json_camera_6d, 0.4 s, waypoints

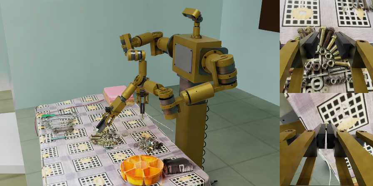R 18 119 1963, 0 94 34, -100 -3 9, 3. L -239 212 1774, -62 77 16, -29 -41 86, 34. Camera 867, 0 -94 -34
{"right": {"position": [0.018, 0.119, 1.963], "rotation": [-0.099, 0.341, -0.935, -0.995, -0.033, 0.093], "gripper": 0.003}, "left": {"position": [-0.239, 0.212, 1.774], "rotation": [-0.731, -0.486, -0.479, -0.294, -0.410, 0.864], "gripper": 0.034}}

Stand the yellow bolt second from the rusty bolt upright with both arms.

{"right": {"position": [0.018, 0.129, 1.968], "rotation": [-0.096, 0.342, -0.935, -0.995, -0.034, 0.090], "gripper": 0.000}, "left": {"position": [-0.256, 0.223, 1.762], "rotation": [-0.694, -0.613, -0.379, -0.202, -0.340, 0.919], "gripper": 0.035}}
